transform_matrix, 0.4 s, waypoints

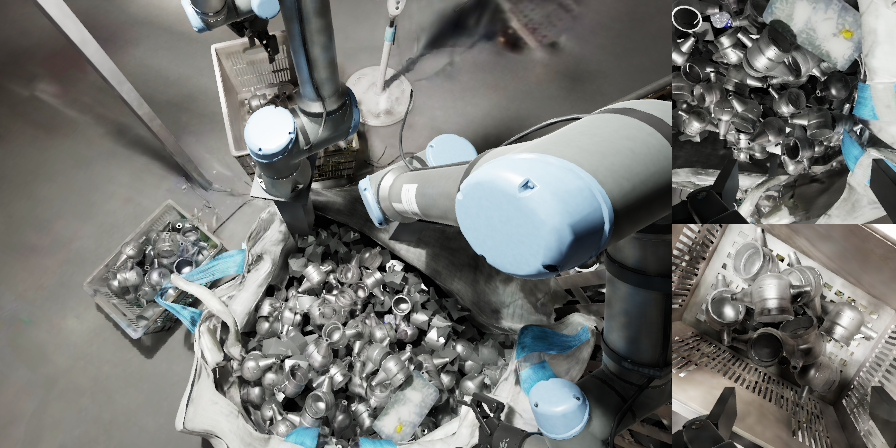R -409 -360 691, 7 -5 -100, -58 -82 0, 88. L 542 309 728, 1 -43 -90, 100 1 0, 88. Camera 368 6 1542, -28 -5 -96, -16 99 0
right matrix: 0.813 -0.578 0.073 -0.409 -0.577 -0.816 -0.046 -0.360 0.086 -0.004 -0.996 0.691; gripper: 0.088
left matrix: -0.008 1.000 0.008 0.542 0.901 0.011 -0.433 0.309 -0.434 0.004 -0.901 0.728; gripper: 0.088

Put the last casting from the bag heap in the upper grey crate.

right matrix: 0.813 -0.578 0.074 -0.412 -0.576 -0.816 -0.047 -0.360 0.087 -0.004 -0.996 0.705
left matrix: -0.009 1.000 0.009 0.542 0.902 0.012 -0.432 0.309 -0.433 0.004 -0.902 0.728; gripper: 0.087
